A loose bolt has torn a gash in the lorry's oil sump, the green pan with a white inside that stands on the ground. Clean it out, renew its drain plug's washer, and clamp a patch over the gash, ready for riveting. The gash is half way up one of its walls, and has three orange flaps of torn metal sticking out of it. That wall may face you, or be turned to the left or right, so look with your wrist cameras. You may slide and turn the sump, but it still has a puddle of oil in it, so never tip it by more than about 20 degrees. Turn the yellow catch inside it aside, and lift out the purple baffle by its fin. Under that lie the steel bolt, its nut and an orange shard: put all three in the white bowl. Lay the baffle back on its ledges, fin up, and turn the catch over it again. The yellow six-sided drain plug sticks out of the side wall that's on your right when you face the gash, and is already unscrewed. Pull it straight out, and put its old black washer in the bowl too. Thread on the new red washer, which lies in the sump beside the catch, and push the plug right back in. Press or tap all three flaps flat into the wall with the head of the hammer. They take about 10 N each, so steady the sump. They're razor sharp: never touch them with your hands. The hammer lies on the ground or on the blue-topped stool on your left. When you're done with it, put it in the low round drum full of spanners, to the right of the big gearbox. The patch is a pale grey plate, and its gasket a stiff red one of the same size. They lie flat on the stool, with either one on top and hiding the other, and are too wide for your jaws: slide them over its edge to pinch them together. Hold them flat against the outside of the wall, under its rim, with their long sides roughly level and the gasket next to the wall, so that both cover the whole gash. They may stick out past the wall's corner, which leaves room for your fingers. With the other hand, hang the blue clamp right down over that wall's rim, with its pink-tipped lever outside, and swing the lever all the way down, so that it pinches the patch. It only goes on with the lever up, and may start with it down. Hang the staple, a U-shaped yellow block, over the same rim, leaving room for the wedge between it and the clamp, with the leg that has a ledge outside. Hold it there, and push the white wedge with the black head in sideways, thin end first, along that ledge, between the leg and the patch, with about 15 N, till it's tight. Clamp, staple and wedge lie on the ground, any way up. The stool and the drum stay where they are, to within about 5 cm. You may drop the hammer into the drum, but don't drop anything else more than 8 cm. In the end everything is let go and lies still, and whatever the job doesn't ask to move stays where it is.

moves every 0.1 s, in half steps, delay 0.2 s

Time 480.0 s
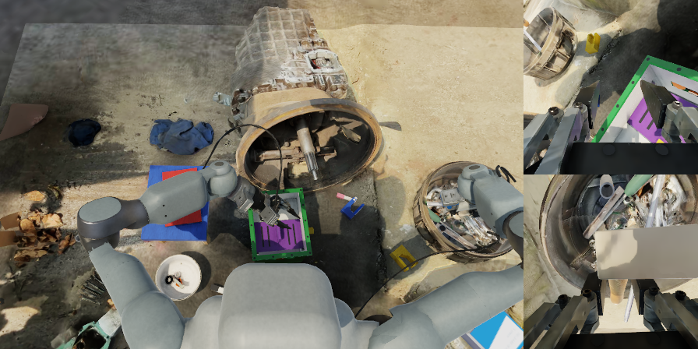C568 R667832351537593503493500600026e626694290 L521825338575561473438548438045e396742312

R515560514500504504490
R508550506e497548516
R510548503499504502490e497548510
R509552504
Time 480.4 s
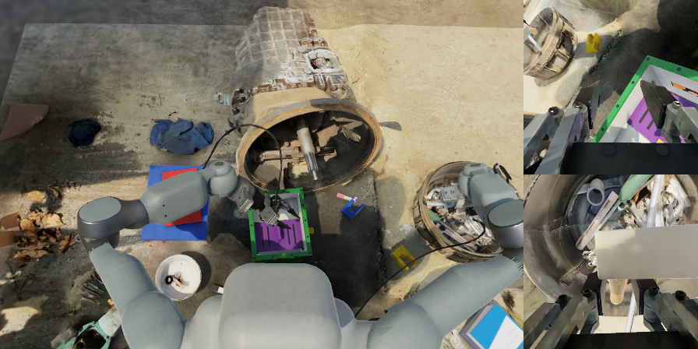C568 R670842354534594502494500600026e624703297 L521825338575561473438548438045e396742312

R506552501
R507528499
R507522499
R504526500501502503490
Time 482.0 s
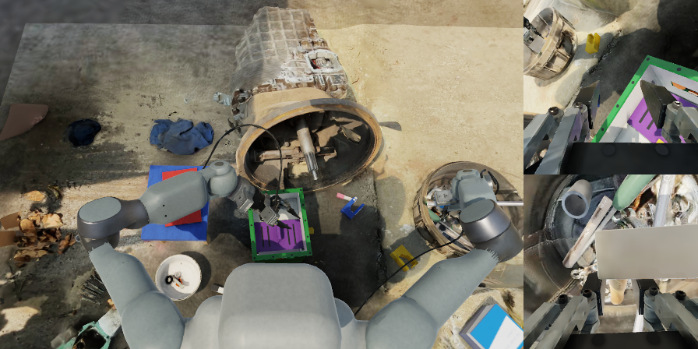C568 R672859357533594501497500600026e619720303 L521825338575561473438548438045e396742312

R497504492
R497504492
R499504493
R499502493
R500502496
hold
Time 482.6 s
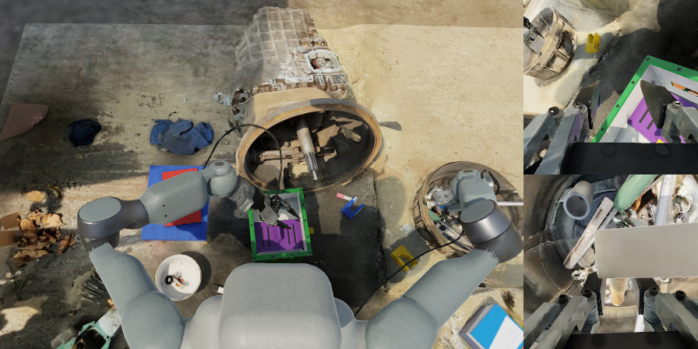C568 R671859356532595501497500600026e619720303 L521825338575561473438548438045e396742312

hold
hold
hold
R500500500500500500540
R500500500500500500540
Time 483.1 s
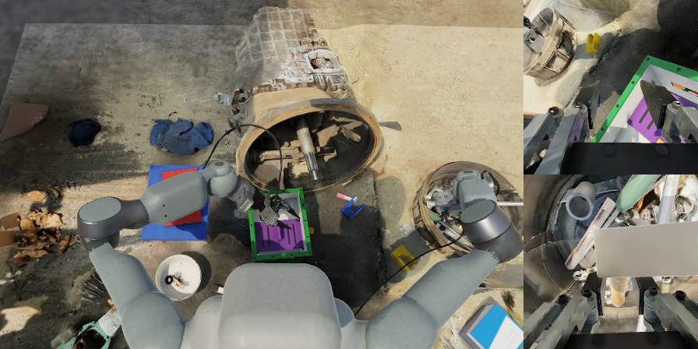C568 R671859356532595501497500600028e619720303 L521825338575561473438548438045e396742312

R499500502500500500540
R499500502500500500522
R499500502502500501509
hold
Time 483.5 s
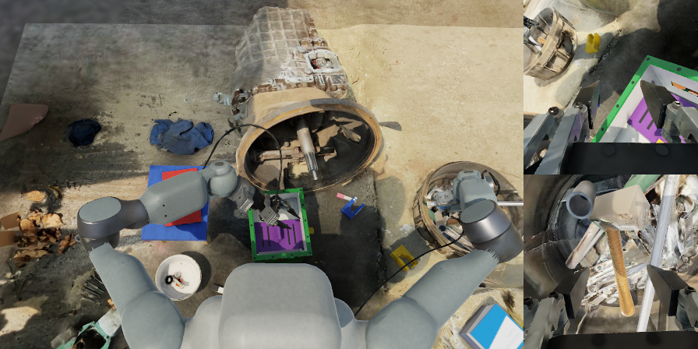C568 R672859356532595500497500600070e619720303 L521825338575561473438548438045e396742312

hold
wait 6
R485456499
R470412499
R467392504
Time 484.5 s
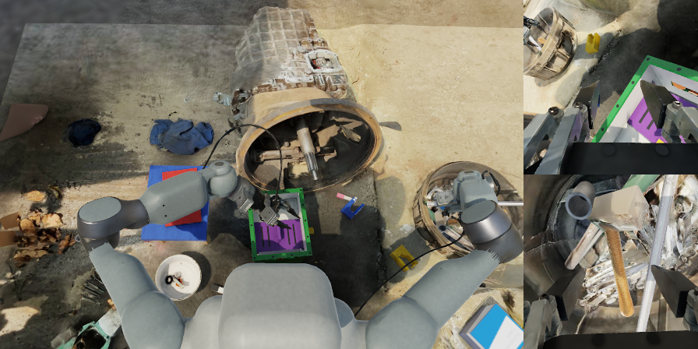C568 R671856355533595501497500600072e621715301 L521825338575561473438548438045e396742312

R467394500
R455426505500490496500e523450456
R438460514502480492500e515472469
R437488512501484498500
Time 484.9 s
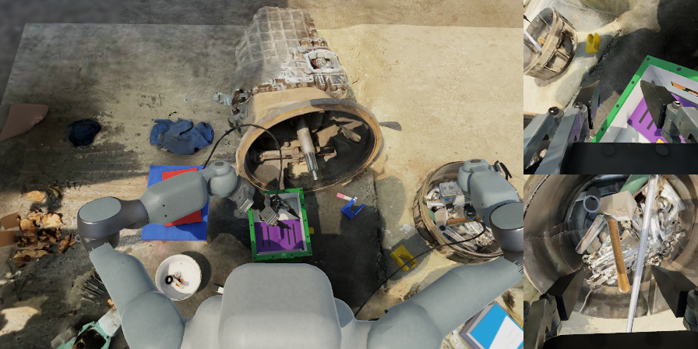C568 R666835357535593502495500600072e625701294 L521825338575561473438548438045e396742312

R444508511502482496500
R443524513500478491500
R431532509499476493500
R435530511500476491500
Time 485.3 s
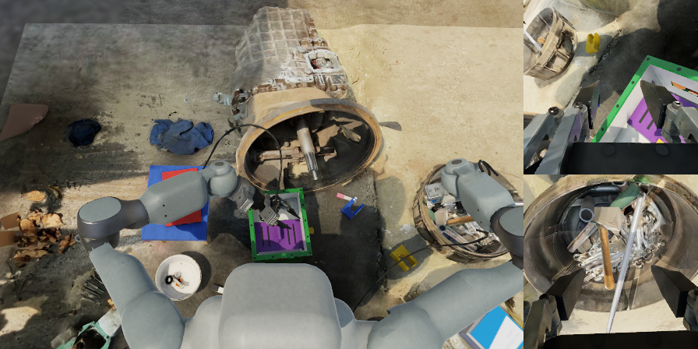C568 R654835360539592509481499598072e626699293 L521825338575561473438548438045e396742312

R437532507500478491500
R431532509500476491500e485520526
R434532508500476491500e486524524
R429532508498478495500
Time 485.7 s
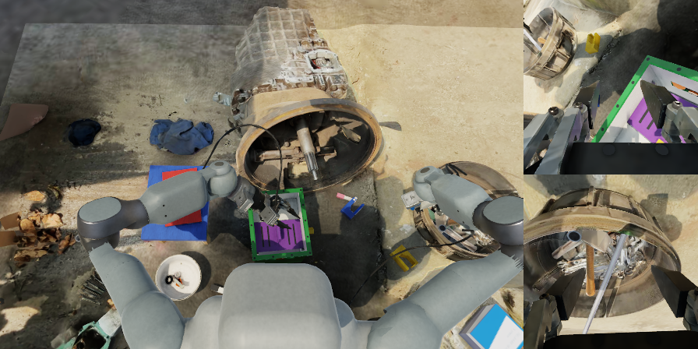C568 R641841364543589517464499593072e621700300 L521825338575561473438548438045e396742312

R430530513500476496500
R459518507500486496500
R460520501499486497500
R447522508500480496500
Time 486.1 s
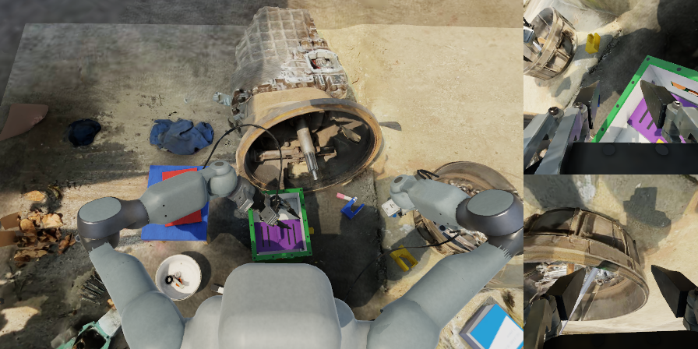C568 R629846366543587523451501587072e617704305 L521825338575561473438548438045e396742312

R430528506498476495500
R457520502499486497500e489520514
R460520501498488499500e494522508
R447524504498484499500
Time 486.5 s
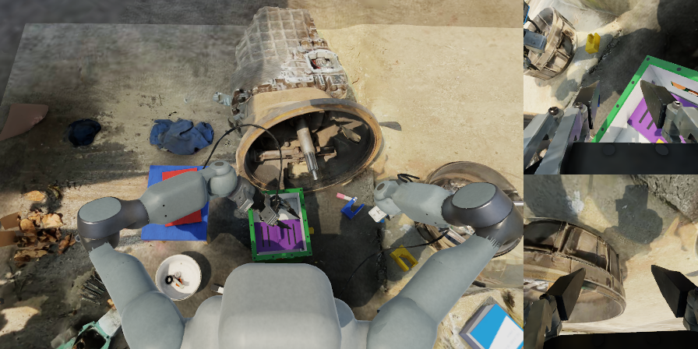C568 R617850368542586530439502579072e612707311 L521825338575561473438548438045e396742312

R428528507498480499500
R456518503498488499500
R461526499500492500500
R452536499501492498500
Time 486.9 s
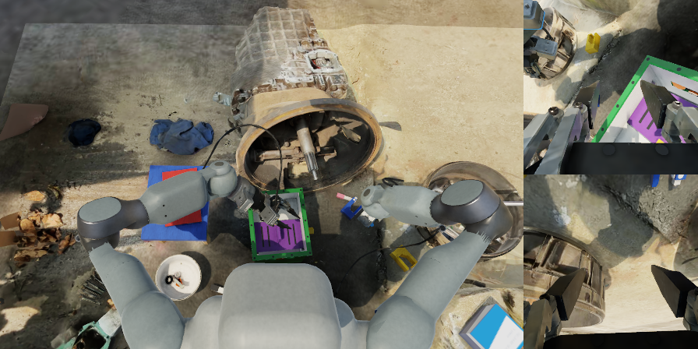C568 R607854369539586533431503573072e609711314 L521825338575561473438548438045e396742312

R439544497500490500500e476548517
R464526501e494534504
R471530495
R459540498503500499500
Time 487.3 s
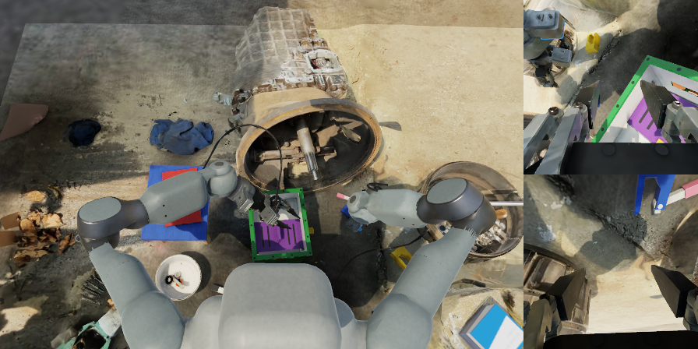C568 R597861369537586536427503569072e604718317 L521825338575561473438548438045e396742312

R445552494
R469534494
R471532495e487544498
R464542496503502499500e481558498
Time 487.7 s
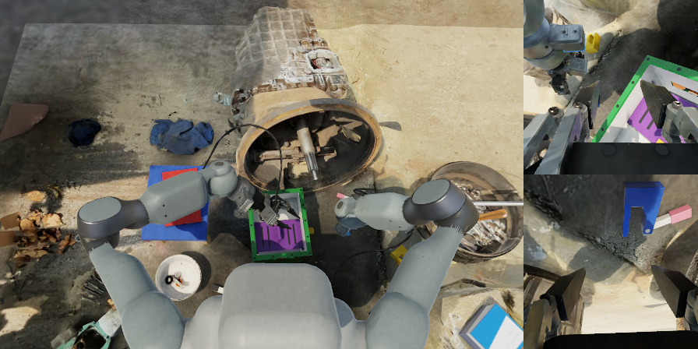C568 R588869368537586536427502568072e599727319 L521825338575561473438548438045e396742312

R452552488502504501500
R469536494
R481528498503502499500
R483526498
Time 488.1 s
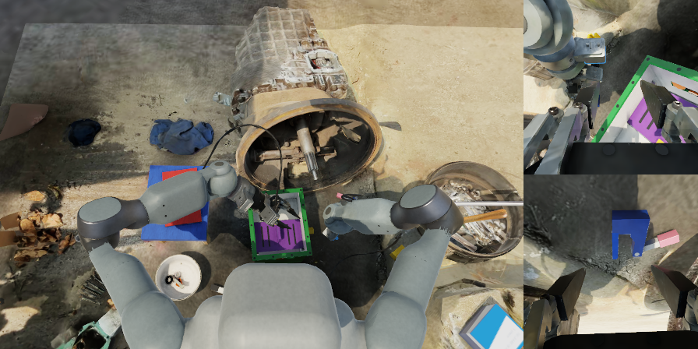C568 R581877366537585537428502569072e595734320 L521825338575561473438548438045e396742312

R478528494500502500500
R483522498e494534490
R489516499503502499500e500532487
R492516494
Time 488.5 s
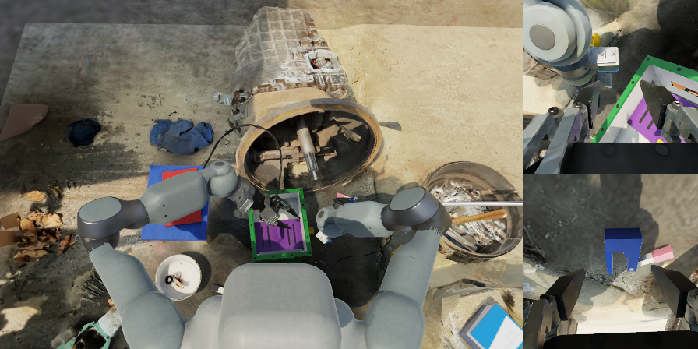C568 R577881366537585538428501569072e592740320 L521825338575561473438548438045e396742312

R493514497
R491512500
R494510499500504500500
R494512499e501522489
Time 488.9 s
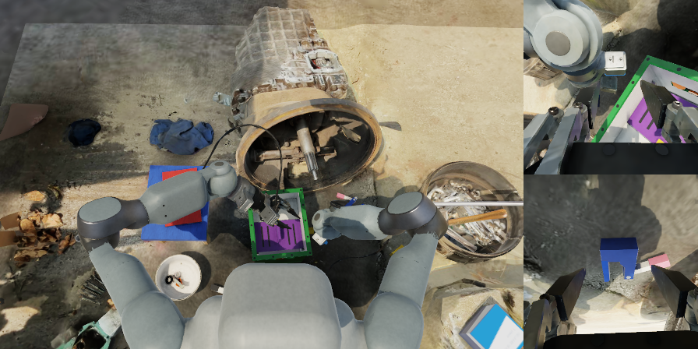C568 R575884365538585538429500570072e591744318 L521825338575561473438548438045e396742312

R496508500e503520488
R500506496
R505500498
R504500500
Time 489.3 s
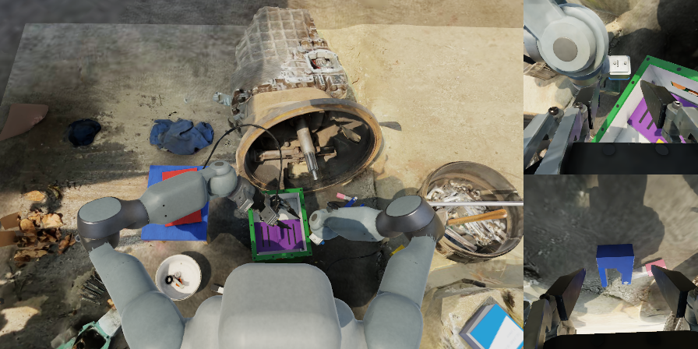C568 R573886365538585537430500571072e591746317 L521825338575561473438548438045e396742312

hold
hold
hold
hold
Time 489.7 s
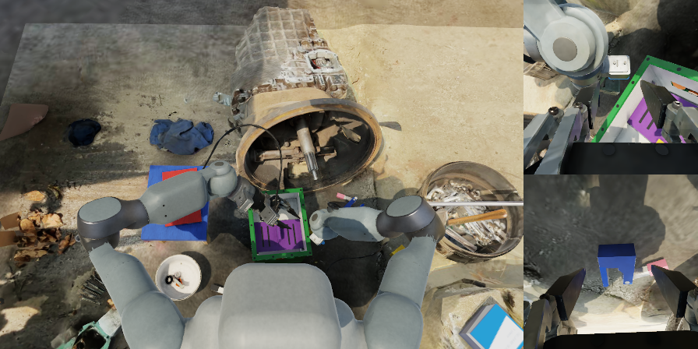C568 R574886365538585537430500571072e591748316 L521825338575561473438548438045e396742312

hold
R509518509503500499500
R517532515
R520534514
R513518511
R506514510e502522486
R506518510e502526483
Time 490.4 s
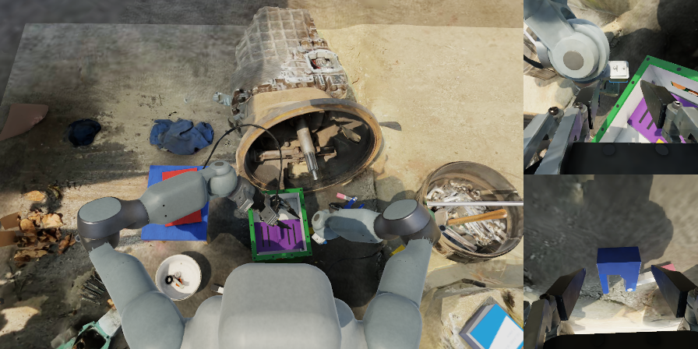C568 R577891367539584538430500571072e590751315 L521825338575561473438548438045e396742312

R511520505
R512514508503500499500
R505510509
R505512504
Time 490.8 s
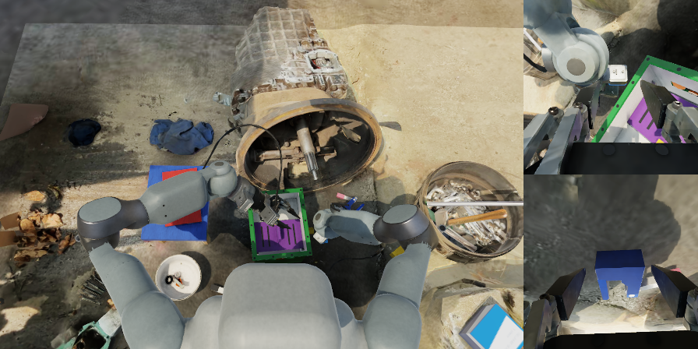C568 R578894369539584539429500571072e590754313 L521825338575561473438548438045e396742312

R505512507
R504510506e500518487
R503506504e503514488
R504504497
